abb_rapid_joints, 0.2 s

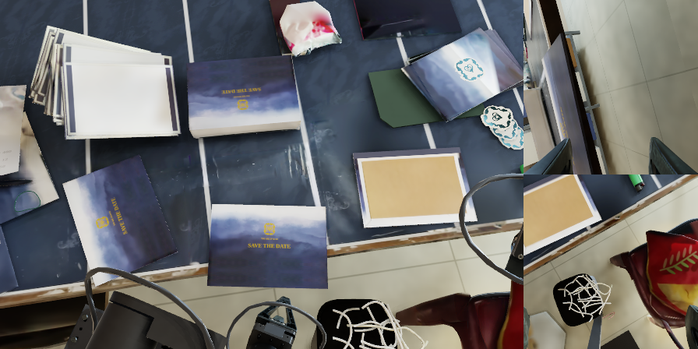R joints -14 77 98 -84 -5 -12, 273 -283 306, 46 -2 -89, -2 -100 1, 98. L joints -92 103 31 -17 -60 0, 140 12 2, 86 -2 -50, -50 0 -86, 50. Camera 1 9 915, 38 13 -92, 34 -94 1
T_ROB_R: MoveAbsJ [-14.0,77.2,98.3,-84.0,-5.1,-11.9], vmax, fine, tool0;
T_ROB_R: g_MoveTo 98.2;
T_ROB_L: MoveAbsJ [-91.6,103.3,31.1,-17.3,-60.1,0.0], vmax, fine, tool0;
T_ROB_L: g_MoveTo 49.8;

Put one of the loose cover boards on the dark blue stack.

T_ROB_R: MoveAbsJ [-13.9,77.4,98.2,-83.9,-5.5,-11.7], vmax, fine, tool0;
T_ROB_L: MoveAbsJ [-91.6,103.3,31.1,-17.4,-60.1,0.0], vmax, fine, tool0;
T_ROB_L: g_MoveTo 49.3;
